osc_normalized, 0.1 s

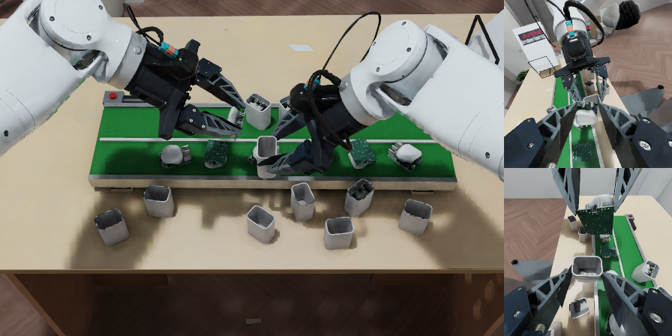R 531 6 143, -1 69 -73, 100 0 -1, 42. L 539 61 219, -3 -80 -60, -96 18 -20, 34. Camera 3 -3 869, 57 4 -82, 4 -100 -2

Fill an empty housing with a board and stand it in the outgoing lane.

[0.008, -0.005, 0.003, 0.005, -0.003, 0.008, 1.00, -0.007, -0.013, 0.002, -0.013, 0.023, 0.018, 1.00]
